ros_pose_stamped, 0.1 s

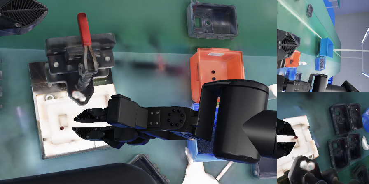R 225 -112 97, 7 64 -77, 98 -17 -5, 15. L 347 -16 380, 22 -95 -21, -97 -23 0, 0. Camera 147 -3 866, 17 -29 -94, -6 -96 28
right_pose: {position: {x: 0.2254, y: -0.1120, z: 0.0966}, orientation: {x: -0.724, y: -0.600, z: -0.246, w: 0.237}}
right_gripper: {position: 0.0154}
left_pose: {position: {x: 0.3472, y: -0.0156, z: 0.3798}, orientation: {x: 0.609, y: -0.483, z: 0.492, w: 0.392}}
left_gripper: {position: 0.0000}

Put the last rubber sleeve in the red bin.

right_pose: {position: {x: 0.2210, y: -0.1066, z: 0.0974}, orientation: {x: -0.722, y: -0.601, z: -0.244, w: 0.241}}
right_gripper: {position: 0.0162}
left_pose: {position: {x: 0.3474, y: -0.0156, z: 0.3797}, orientation: {x: 0.609, y: -0.483, z: 0.492, w: 0.392}}
